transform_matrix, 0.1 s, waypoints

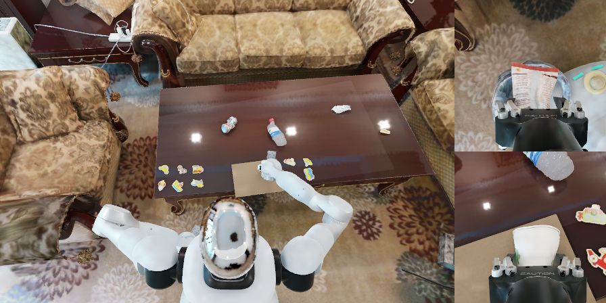R 589 -217 534, 42 -8 -90, -19 -98 0, 68. L 164 181 396, 9 -5 -99, -42 -91 0, 71. Camera -92 -2 1929, 50 2 -87, 2 -100 -1
right matrix: 0.888 -0.190 0.418 0.589 -0.171 -0.982 -0.083 -0.217 0.426 0.003 -0.905 0.534; gripper: 0.068
left matrix: 0.903 -0.419 0.095 0.164 -0.416 -0.908 -0.048 0.181 0.106 0.004 -0.994 0.396; gripper: 0.071

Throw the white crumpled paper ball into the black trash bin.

right matrix: 0.890 -0.186 0.416 0.589 -0.170 -0.982 -0.077 -0.218 0.423 -0.002 -0.906 0.534; gripper: 0.027
left matrix: 0.907 -0.413 0.079 0.149 -0.412 -0.911 -0.035 0.196 0.086 0.000 -0.996 0.361; gripper: 0.030
